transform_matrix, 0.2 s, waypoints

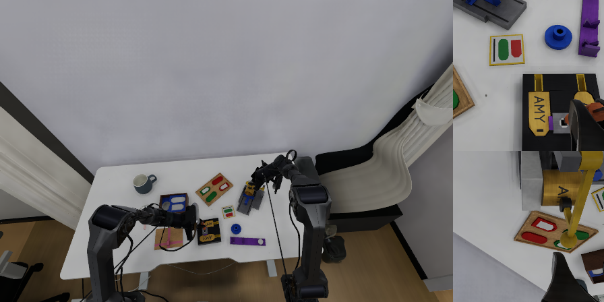R 449 -216 179, 23 45 -86, -89 46 0, 34. L 284 34 116, 5 -70 -71, -100 -7 1, 12. Camera -44 -66 1058, 61 -4 -79, -9 -100 -2
right matrix: -0.401 -0.887 0.229 0.449 -0.766 0.462 0.447 -0.216 -0.503 0.004 -0.864 0.179; gripper: 0.034
left matrix: 0.056 -0.997 0.045 0.284 -0.709 -0.071 -0.701 0.034 0.703 0.007 -0.712 0.116; gripper: 0.012

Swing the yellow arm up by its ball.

right gripper: 0.035
left matrix: 0.043 -0.999 0.034 0.282 -0.722 -0.054 -0.690 0.033 0.690 0.005 -0.723 0.107; gripper: 0.000
